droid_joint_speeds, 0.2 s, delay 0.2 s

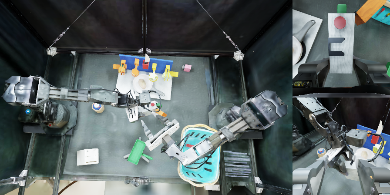R joints 33 3 13 -72 79 -72, -45 -29 294, 71 61 -35, 63 -78 -6, 47. L joints 4 5 19 -3 34 -8, 22 2 141, 0 -53 -85, -97 -19 12, 40. Camera -192 -20 1043, 30 0 -95, 3 -100 1

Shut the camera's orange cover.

[-0.03, 0.16, -0.26, 0.42, 0.32, 1.01, 0.22, 0.00, 0.01, 0.01, 0.00, -0.02, 0.00, 1.00]
